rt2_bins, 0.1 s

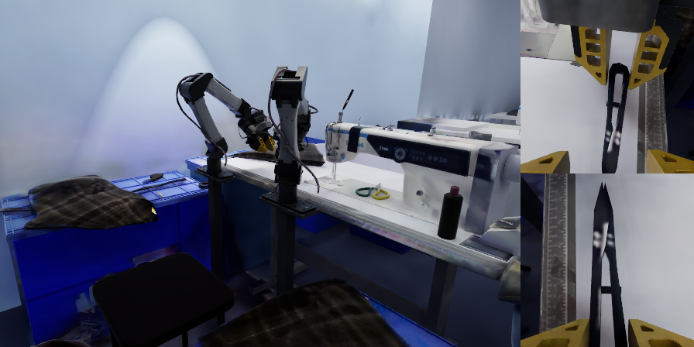R 185 -4 82, 2 58 -81, 100 -3 0, 19. L 184 84 117, 11 -84 -54, -99 -14 2, 39. Camera -728 -972 410, 61 74 -28, 77 -63 1

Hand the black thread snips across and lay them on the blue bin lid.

0 128 128 128 128 128 128 255 128 128 128 128 128 128 146
